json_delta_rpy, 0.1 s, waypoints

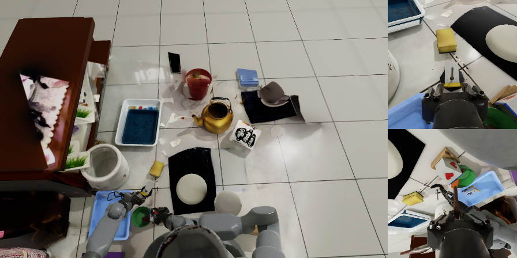R 300 218 226, 42 61 -67, -74 66 13, 12. L 433 307 34, 49 -29 -82, -50 -86 0, 45. Camera 66 -1 1542, 48 -2 -88, -4 -100 0

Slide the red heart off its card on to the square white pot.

{"right": {"position": {"x": -0.4, "y": 0.7, "z": -0.4}, "grip": 0.00}, "left": {"position": {"x": -1.0, "y": 0.6, "z": -0.8}, "rotation": {"roll": 0.3, "pitch": 0.4, "yaw": -0.2}, "grip": 0.56}}
